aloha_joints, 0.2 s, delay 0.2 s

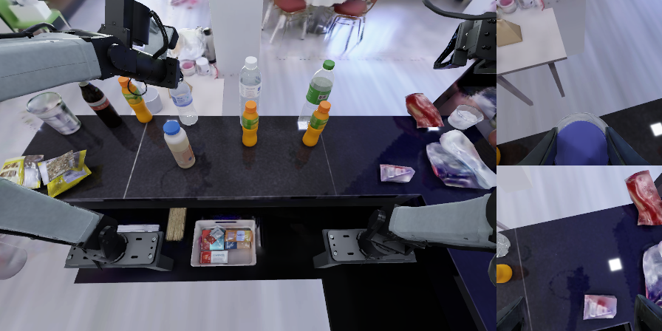R joints -25 74 95 -78 -7 -11, 269 -411 323, 54 -11 -83, -20 -98 0, 70. L joints -17 87 65 -21 -2 -1, 413 186 190, 71 -19 -68, -26 -96 -1, 30. Camera -88 0 554, 51 -2 -86, -2 -100 2
[-0.299, 1.513, 1.127, -0.364, -0.030, -0.020, 0.31, -0.439, 1.295, 1.656, -1.357, -0.128, -0.198, 0.72]

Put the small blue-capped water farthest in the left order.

[-0.310, 1.516, 1.091, -0.351, 0.000, -0.001, 0.00, -0.439, 1.295, 1.656, -1.357, -0.128, -0.198, 0.71]
